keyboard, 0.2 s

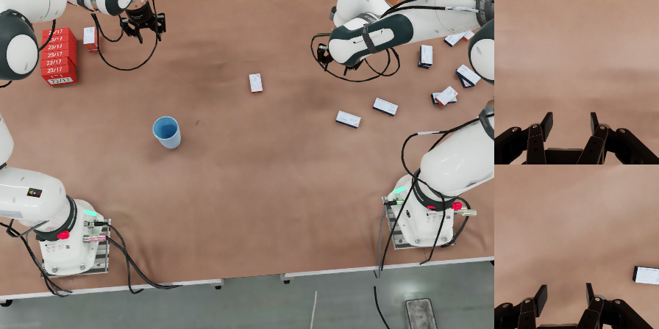R 273 1073 711, 3 100 -1, 95 -3 -30, 58. L -332 1065 830, 3 100 -2, 99 -3 11, 59. Camera 1184, -1 94 34, 100 1 0

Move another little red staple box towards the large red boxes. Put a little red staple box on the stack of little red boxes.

R> d26 s2 e2 x1 L> d24 s7 x1
